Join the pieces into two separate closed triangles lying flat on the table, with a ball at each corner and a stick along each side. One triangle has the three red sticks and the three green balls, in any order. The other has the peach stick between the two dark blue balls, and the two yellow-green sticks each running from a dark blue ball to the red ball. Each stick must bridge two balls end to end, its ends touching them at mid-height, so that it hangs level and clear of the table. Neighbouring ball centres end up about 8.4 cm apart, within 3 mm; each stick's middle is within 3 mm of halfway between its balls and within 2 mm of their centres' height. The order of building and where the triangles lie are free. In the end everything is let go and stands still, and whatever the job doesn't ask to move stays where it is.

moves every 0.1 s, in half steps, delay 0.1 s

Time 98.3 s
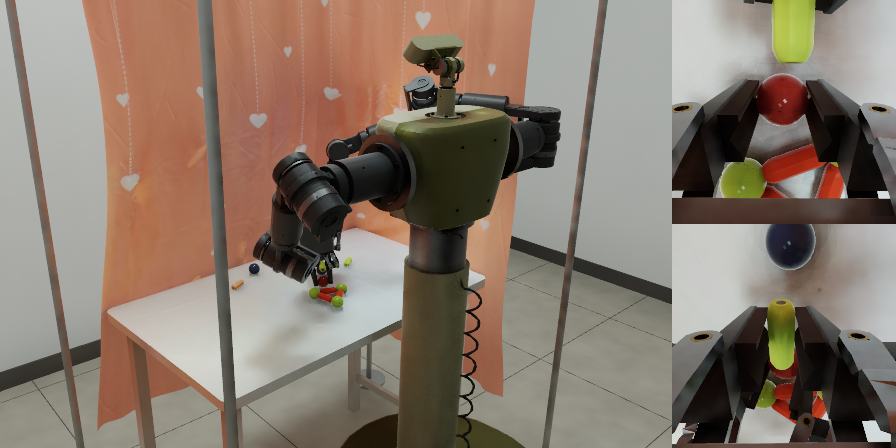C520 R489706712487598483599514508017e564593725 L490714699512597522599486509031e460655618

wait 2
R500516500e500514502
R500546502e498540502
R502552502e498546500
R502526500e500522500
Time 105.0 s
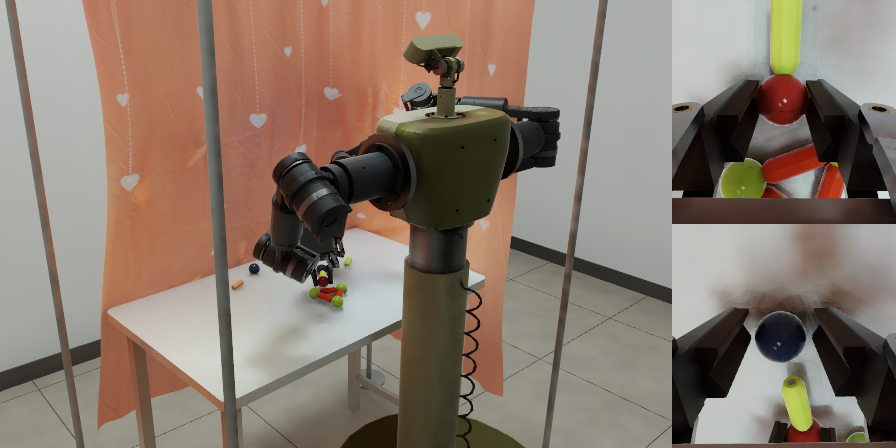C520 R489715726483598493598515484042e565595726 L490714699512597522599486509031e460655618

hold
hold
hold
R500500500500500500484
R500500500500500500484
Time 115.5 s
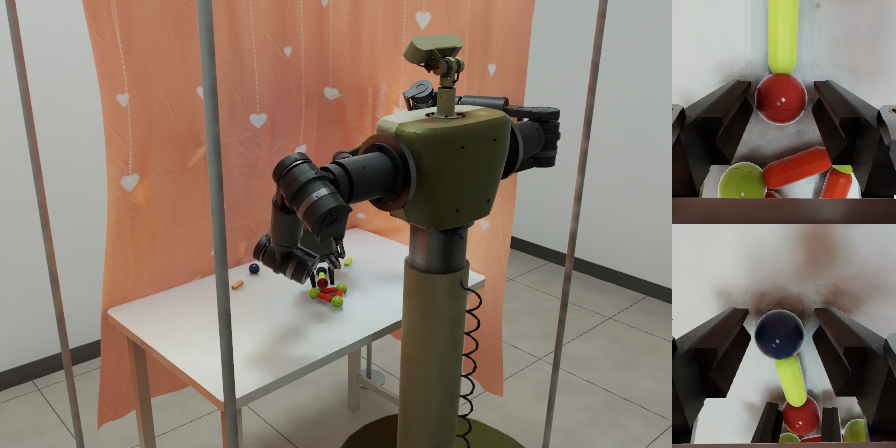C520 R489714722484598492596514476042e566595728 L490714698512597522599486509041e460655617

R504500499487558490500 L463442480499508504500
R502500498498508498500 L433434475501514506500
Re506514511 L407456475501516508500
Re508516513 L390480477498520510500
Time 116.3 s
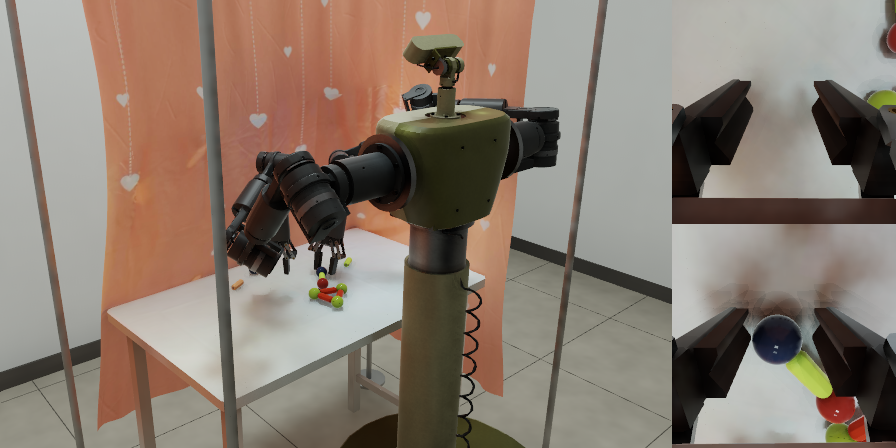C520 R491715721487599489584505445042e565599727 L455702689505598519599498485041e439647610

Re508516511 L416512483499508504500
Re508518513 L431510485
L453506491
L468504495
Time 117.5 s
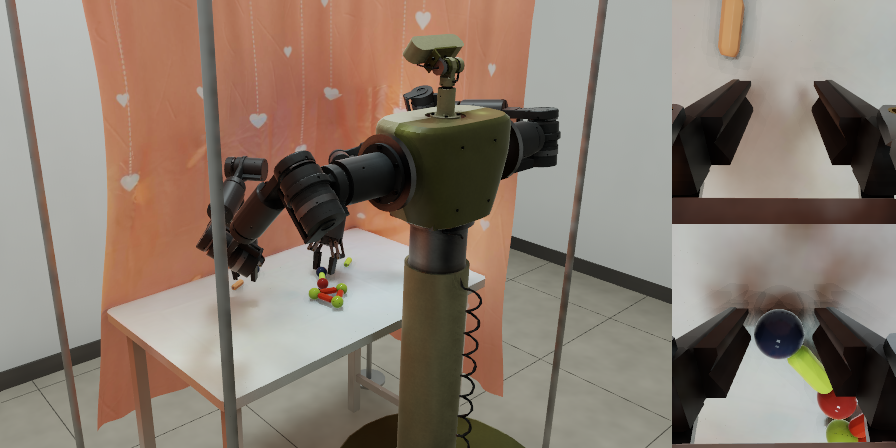C520 R490715721487599489584505446042e566601728 L435705685504598519598500480041e430644604

R500504502e489480482
R497500506e489484482
Re495492491
hold
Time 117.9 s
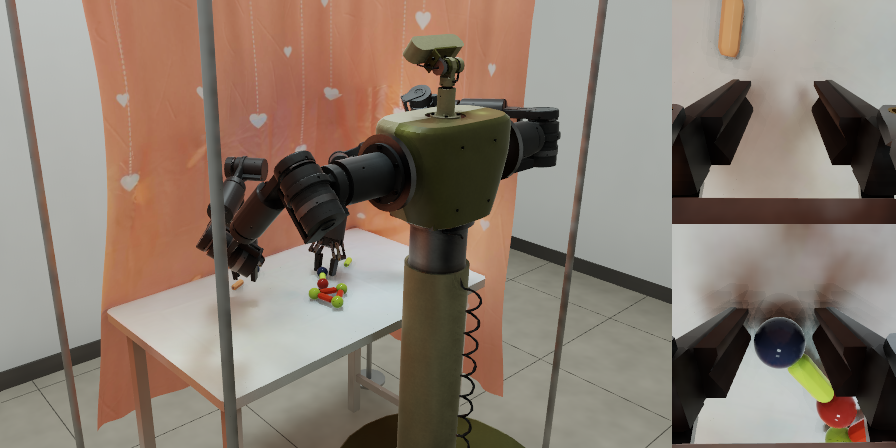C520 R491716721488599489583504445042e565599726 L435705685504598519598500480041e430644604

hold
hold
hold
R498498498e500500500
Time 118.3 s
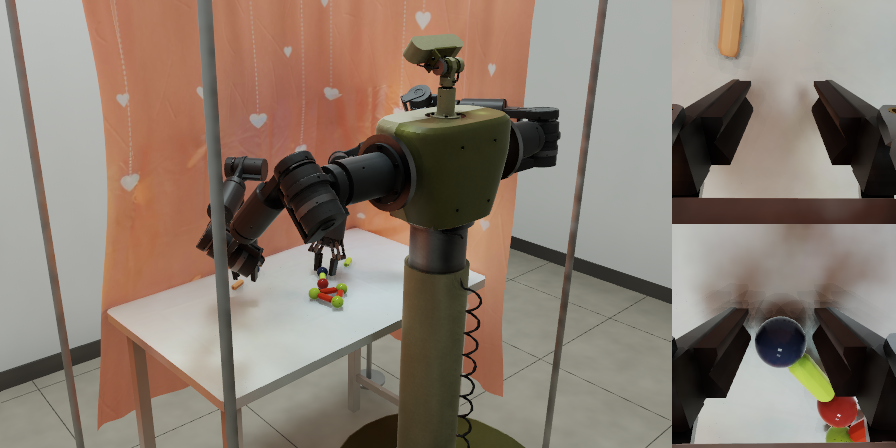C520 R491716721488599489583504445042e565598726 L435705685504598519598500480041e430644604

R499496496e500498500
R498496498e500498500
Re500500500
hold
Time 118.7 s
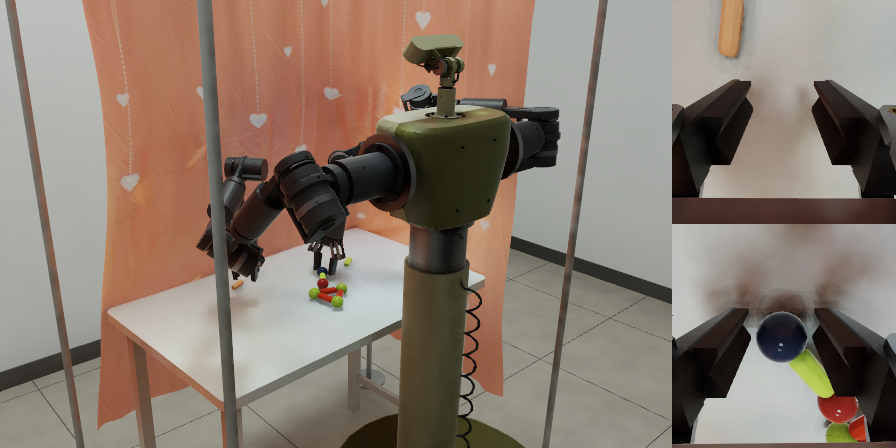C520 R490715721487599489584505445042e565598726 L435705685504598519598500480041e430643604

hold
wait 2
R500500500500500500483 L487500520500508500495
R500500500500500500483 L473500542500514500495
R500500500500500500488 L465498553500520500500
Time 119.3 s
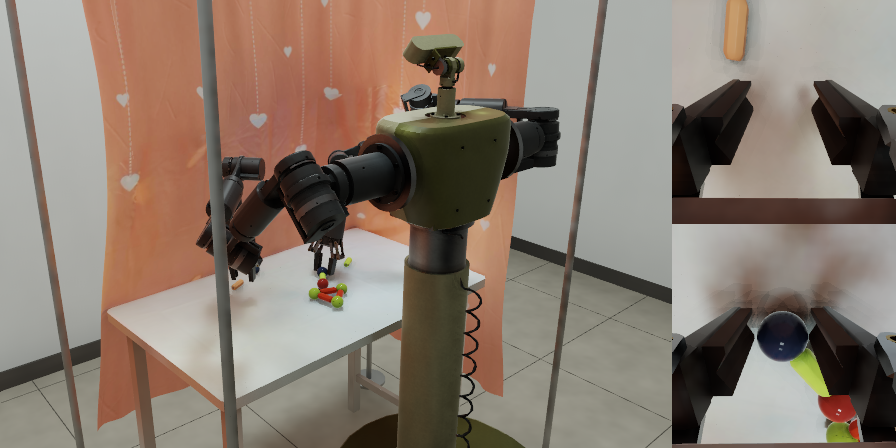C520 R490715721487599489584505445035e565598726 L433705687504598518597500476039e430641606

R500500500500500500493 L463498555500528500500
R500498500500500500493e508510513 L471498542500516500500
R500494500500500500493e510510516 L482498527
R500494498 L492498515
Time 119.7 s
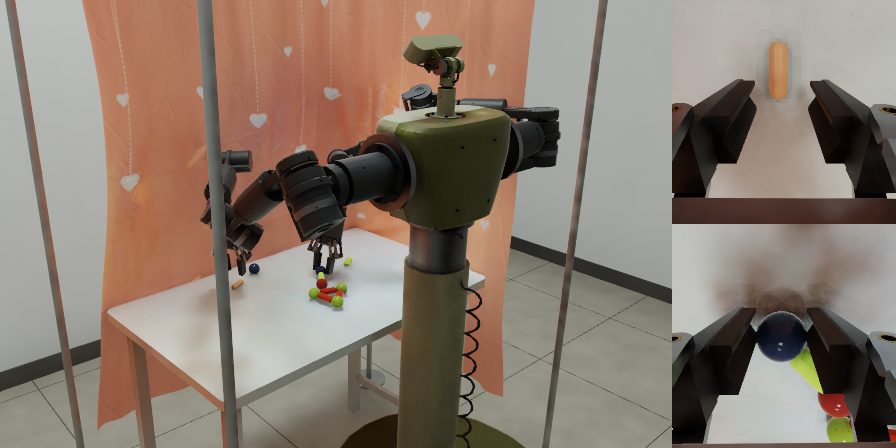C520 R490714721487599489584505446033e565599726 L426705697507598517593500462036e432631614

L497498506
L500500502
hold
hold
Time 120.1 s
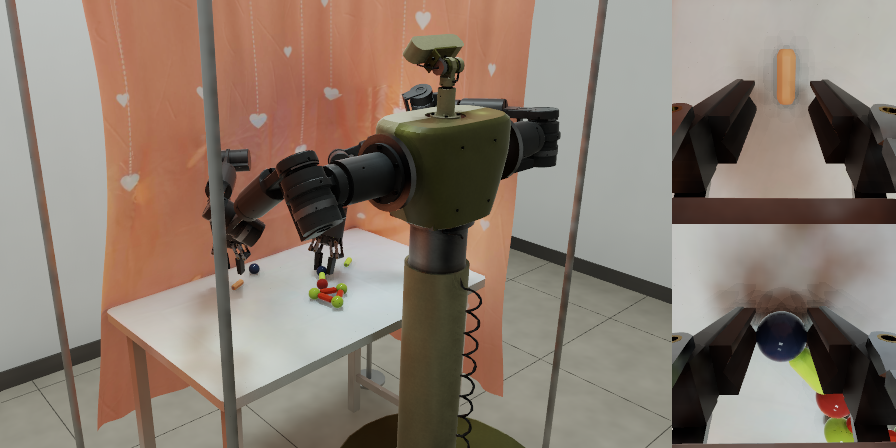C520 R490714720487599489584505446033e565599727 L425705699507598517593500462036e432630616

hold
hold
hold
L503520505
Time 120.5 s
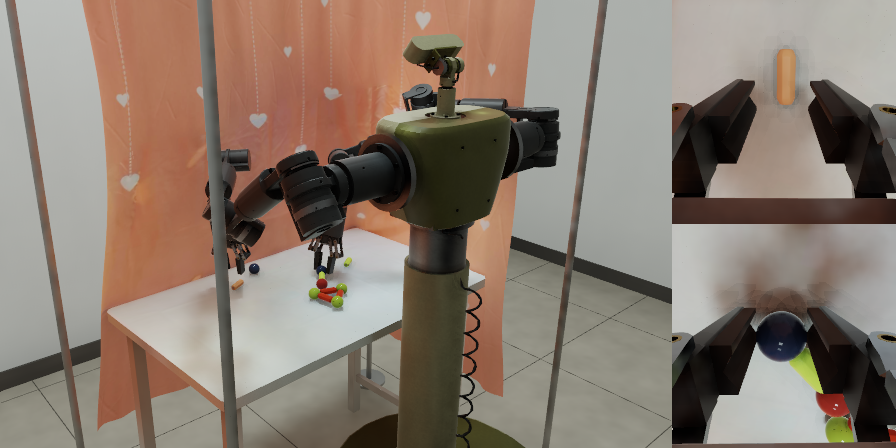C520 R490714721487599489584505446033e565599727 L425705699507598517593500462036e433630616

L509540509
L506544511
L505544509
L503532505
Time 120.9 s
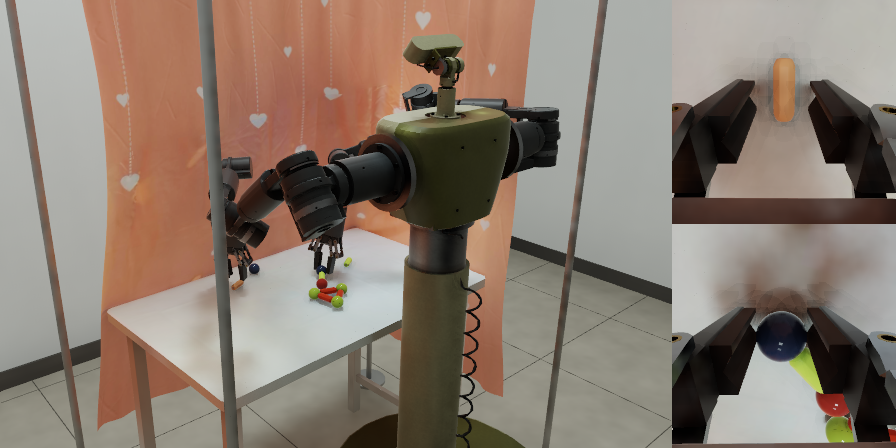C520 R490714721487599489584505446033e565599727 L426712701507598518593500462036e435631617

L502522502
L500510502
hold
hold
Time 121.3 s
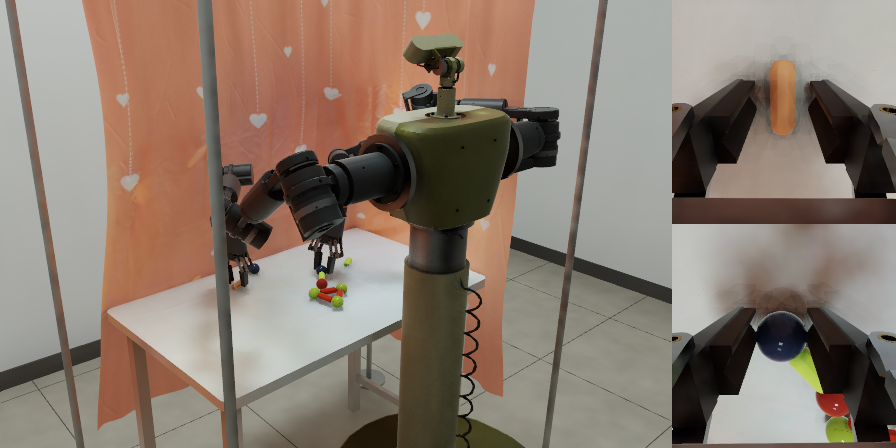C520 R490714721487599489584505446033e565599727 L427716702507598518593500462036e436632618

hold
L500500500500500500472
L500500500500500500472
L500500500500500500483
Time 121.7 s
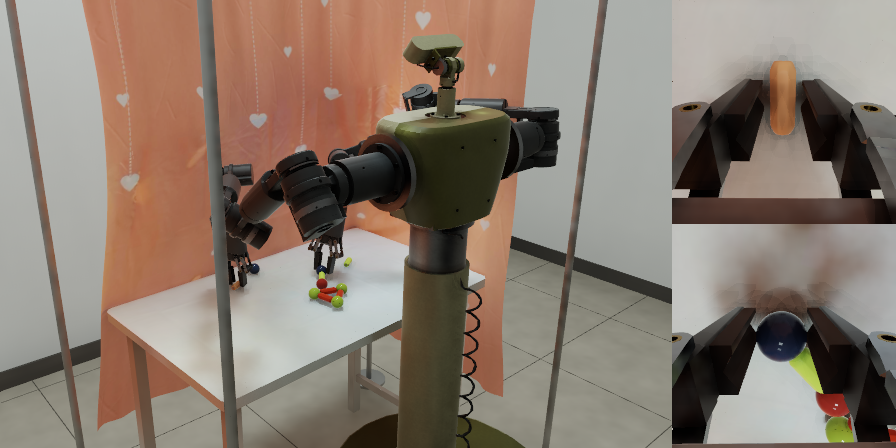C520 R490714721487599489584505446033e565599727 L427716702507598518593500462021e436632618

L500500500500500500493
L500500500500500500493
L500500500500500500493
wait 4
L499474496500504500490
L498446490502506500490
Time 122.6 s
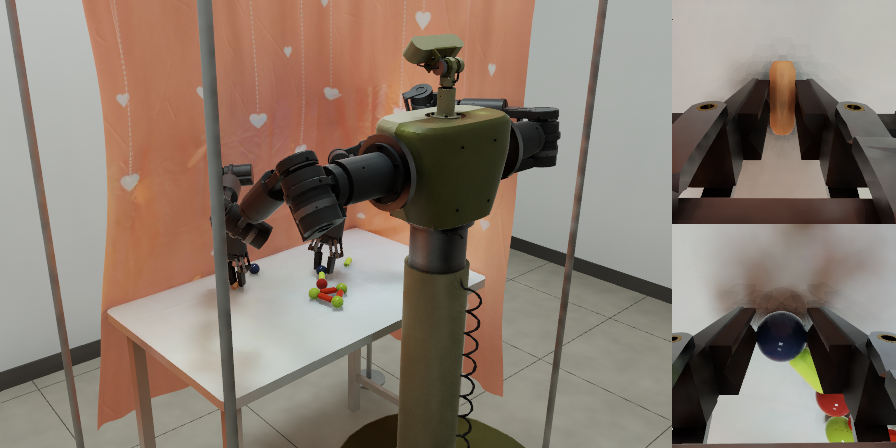C520 R490714721487599489584505446033e565599727 L427715701507598517592500462017e436632618

L536434500505524505490
L577430512507540507490
L606460523507552509490
L619488531508560511490
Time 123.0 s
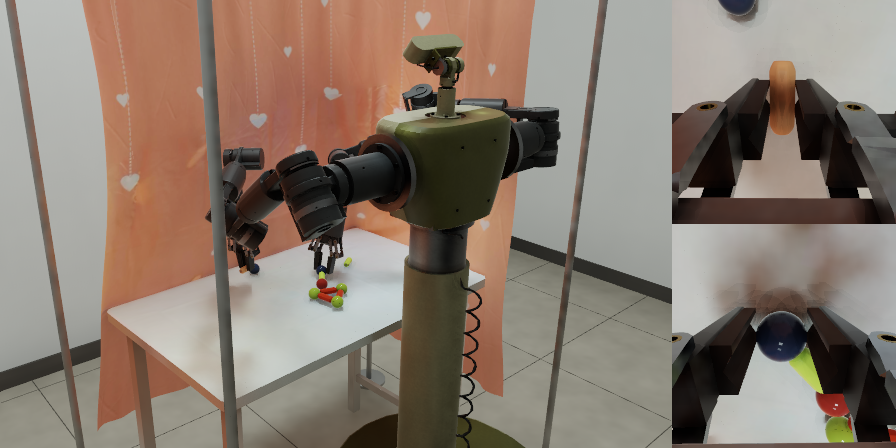C520 R490714721487599489584505446033e565599727 L437702703507598520581506442016e435632617

L623502531511558510490
L619510531509554509490
L597528525507542509490e553528522
L578542522505532507490e552536514
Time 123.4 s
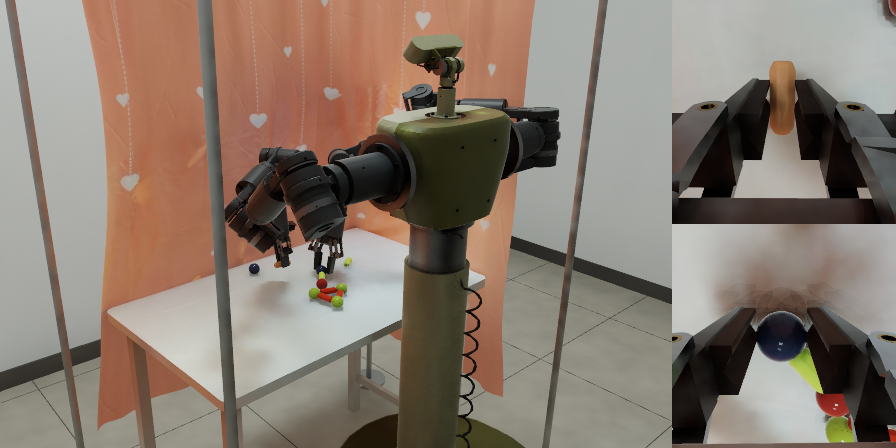C520 R490714721487599489584505446033e565599727 L463703709509597523549516414016e443634622

L556546517504520503490
L536546514502508502490
L529526511
L527506508
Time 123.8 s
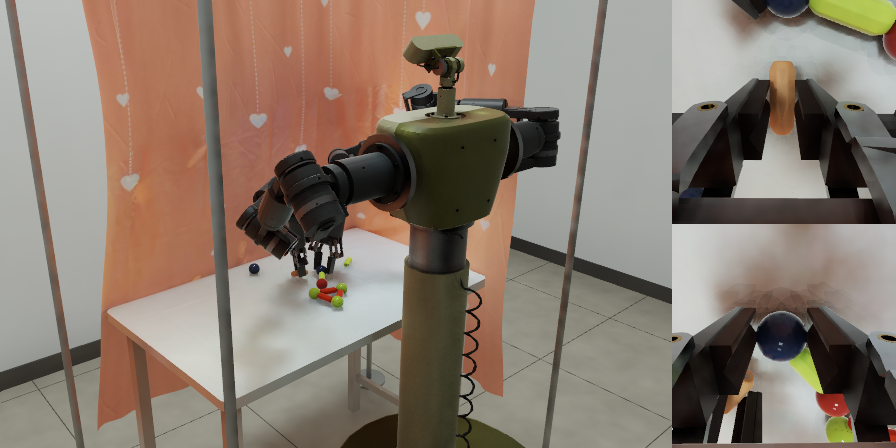C520 R490714721487599489584505446033e565599727 L474712713509597524537519409016e451639625

L513500506e518510503
Le512510500
hold
hold
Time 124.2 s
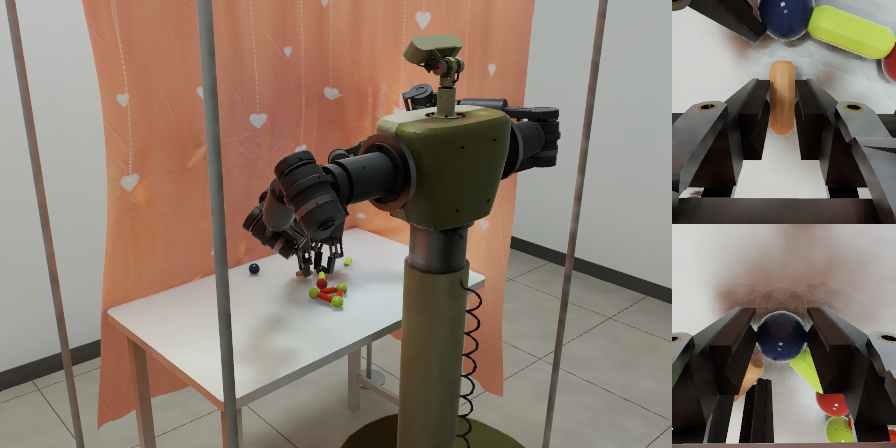C520 R490714721487599489584505446033e565599727 L476712714509597524537519409016e454640626

hold
L503500496
L505500495
L508500499
L512500504
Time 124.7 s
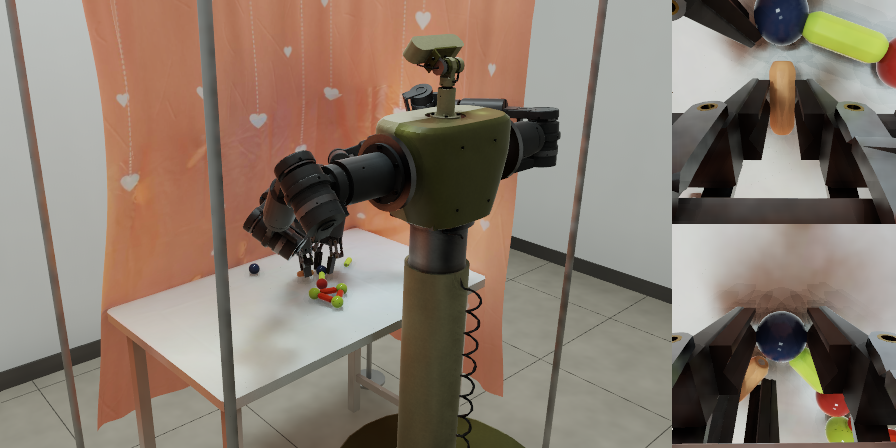C520 R490714721487599489584505446033e565599727 L477712714509597524536519409016e454641626

L511500506
L513500506
L514498504
L514498504
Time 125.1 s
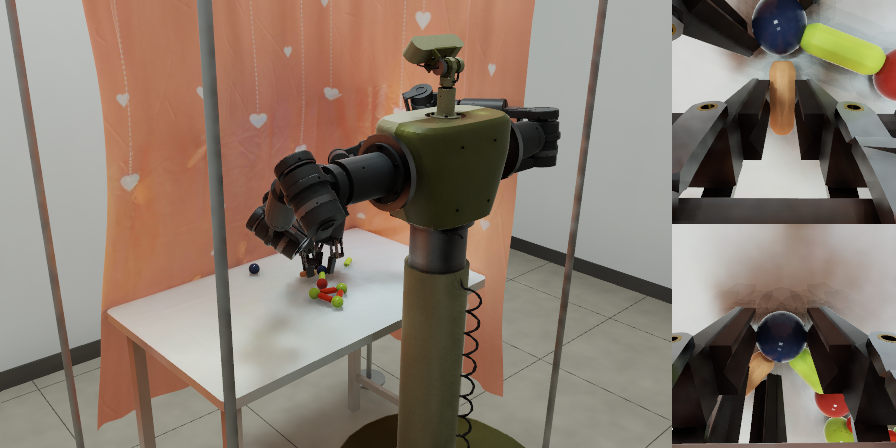C520 R490714721487599489584505446033e565599727 L479712714509597524536519409016e456641626

L508500503
L504500503
hold
hold
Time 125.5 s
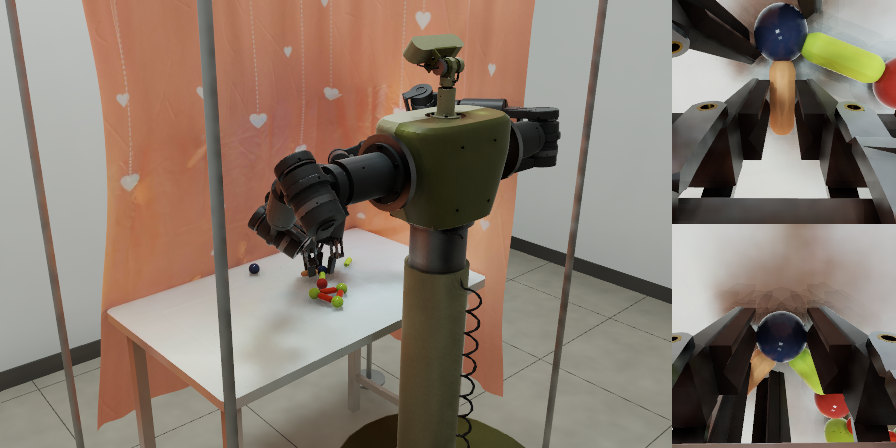C520 R490714721488599489584505446033e565599727 L480712715508597524536519409017e457640627

hold
L500500500500500500515
L500500500500500500515
L502500500500500498513
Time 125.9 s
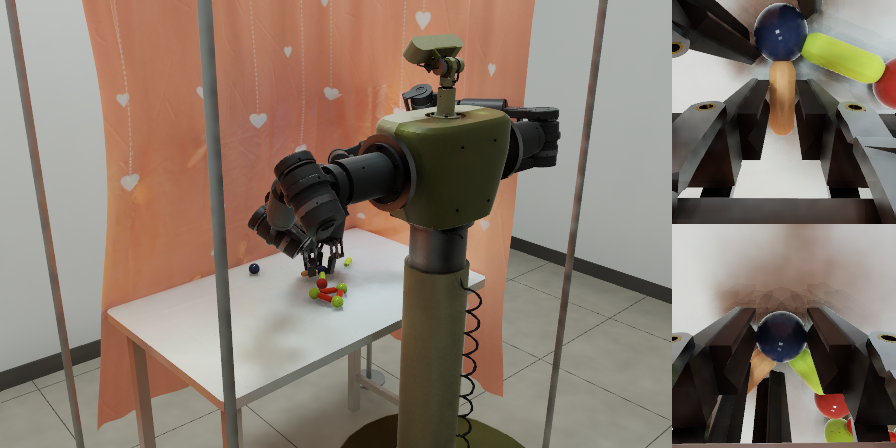C520 R490714721487599489584505446033e565599727 L480712715508597524537519409022e457640627

L500500500500500500505
hold
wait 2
L495474493500496498500
L490448488500490498500
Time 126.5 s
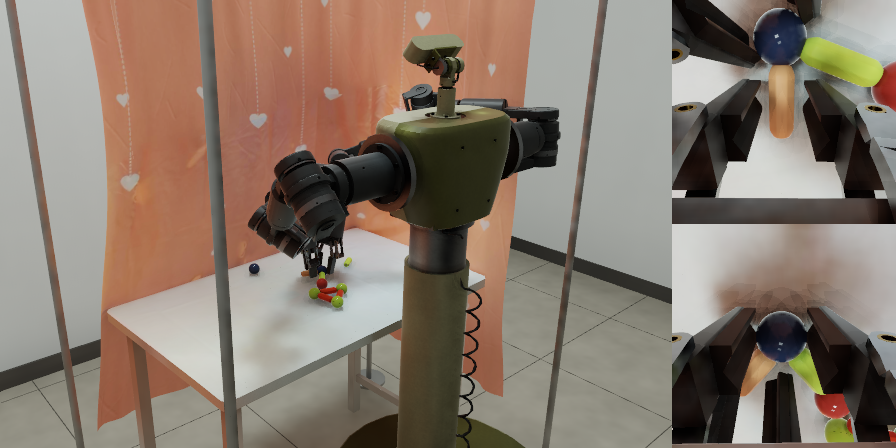C520 R490714721487599489584505446033e565599727 L481711715509597524537519409029e456640627

L448448498501456492500
L408458508502424486500
L397478512502414484500
L401494515503410480500
